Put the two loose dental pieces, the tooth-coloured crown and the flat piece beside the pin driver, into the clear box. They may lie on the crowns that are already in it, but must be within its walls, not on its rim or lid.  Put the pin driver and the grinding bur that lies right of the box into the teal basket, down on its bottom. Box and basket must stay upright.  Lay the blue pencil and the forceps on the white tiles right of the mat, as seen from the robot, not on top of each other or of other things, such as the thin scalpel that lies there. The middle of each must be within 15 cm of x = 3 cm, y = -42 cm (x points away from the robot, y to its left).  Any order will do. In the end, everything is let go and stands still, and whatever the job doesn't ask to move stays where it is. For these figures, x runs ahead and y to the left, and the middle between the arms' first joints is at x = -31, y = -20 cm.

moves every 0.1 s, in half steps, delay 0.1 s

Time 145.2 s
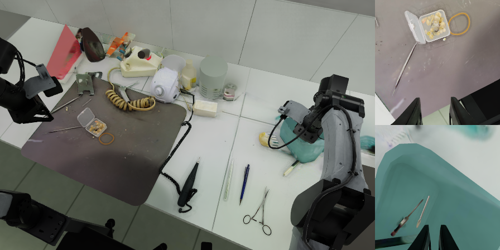C561 R594663336519596522563471572011 L400630332520597515565498424026

R500512496
R500492496500500500500
R501472497506500498500
R501436497511500495500
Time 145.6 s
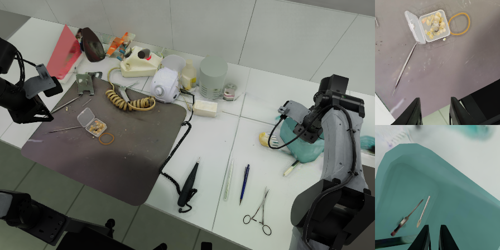C561 R594663336519596522563471572011 L400630332520597515565498424026

R501400497518500492500
R511358491521498489500
R518338481521498487500
R528350469513498486500
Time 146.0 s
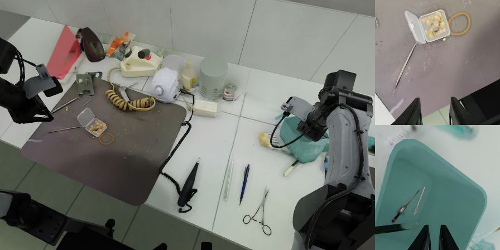C561 R594654335520595526562468571011 L400630332520597515565498424026

R544364460514500483500
R550382453512500482500
R549392447507500482500
R530424459503500488500
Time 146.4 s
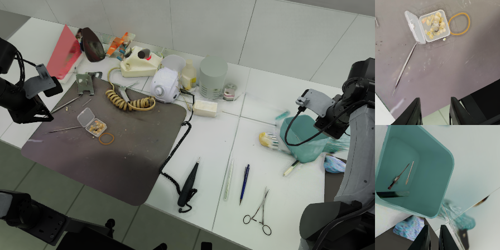C561 R599638329524592530560462570011 L400630332520597515565498424026

R519448479504500490500
R511460491505500491500
R508460492506500493500
R506460493506500493500
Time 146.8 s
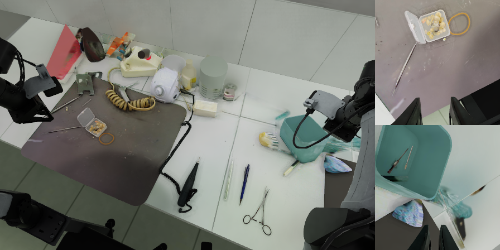C561 R601635326526592528559461571011 L400630332520597515565498424026

R507460495508500494500
R507460495508500494500
R507460495508500494500
R507460495508500494500
R507460495508500494500
R507460495508502494500
R507460495508502494500
R507466495507502495500
